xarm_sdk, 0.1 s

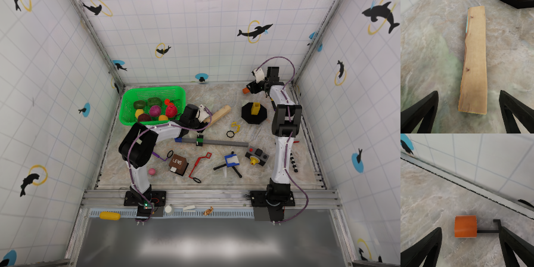R 651 -276 93, 70 37 -61, 48 -87 2, 59. L 408 17 74, 59 -48 -65, -72 -67 -16, 63. Camera -177 1 945, 50 4 -87, 1 -100 -4
right.set_servo_cartesian([650.7, -276.0, 93.0, 178.2, -52.1, 30.4])
right.set_gripper_position(521)
left.set_servo_cartesian([408.5, 17.3, 74.2, -166.1, -47.9, -57.4])
left.set_gripper_position(558)

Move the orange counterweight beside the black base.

right.set_servo_cartesian([652.4, -269.4, 81.8, 179.8, -51.4, 30.7])
right.set_gripper_position(510)
left.set_servo_cartesian([417.6, -4.7, 76.9, -164.4, -50.2, -62.1])
left.set_gripper_position(553)
